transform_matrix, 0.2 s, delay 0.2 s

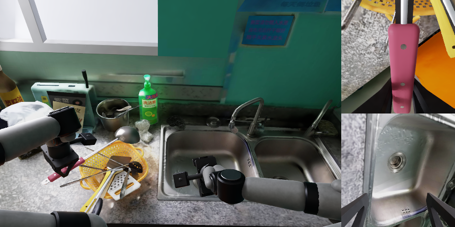R 368 -104 306, 48 9 -87, 85 20 49, 72. L 336 340 365, -7 13 -99, -69 -73 -5, 23. Camera -88 23 978, 76 -2 -65, 1 -100 3
right matrix: -0.217 0.851 0.479 0.368 0.976 0.201 0.086 -0.104 -0.023 0.486 -0.874 0.306; gripper: 0.072
left matrix: 0.723 -0.687 -0.069 0.336 -0.676 -0.725 0.132 0.340 -0.140 -0.049 -0.989 0.365; gripper: 0.023

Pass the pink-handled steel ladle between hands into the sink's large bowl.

right matrix: -0.407 0.498 0.766 0.411 0.905 0.331 0.266 -0.017 -0.121 0.801 -0.586 0.359; gripper: 0.056
left matrix: 0.603 -0.797 -0.042 0.409 -0.795 -0.596 -0.110 0.249 0.063 0.100 -0.993 0.369; gripper: 0.001
